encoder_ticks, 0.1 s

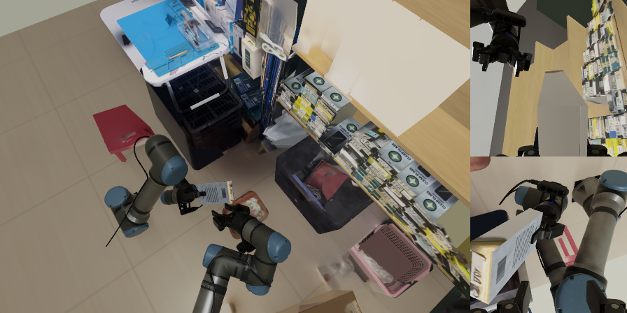R joints -53 -81 -100 -59 138 151, 355 -29 475, -21 78 -59, -94 0 33, 57. L joints -89 -133 -136 140 57 86, 362 109 323, 53 -55 64, 75 -3 -66, 31. Camera 249 -277 1462, 26 36 -90, 82 -57 0
1449,1128,911,1374,3621,3766,57,1032,538,499,3644,2701,3031,31

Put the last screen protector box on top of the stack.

1449,1128,911,1374,3621,3766,57,1032,561,526,3711,2731,3041,0
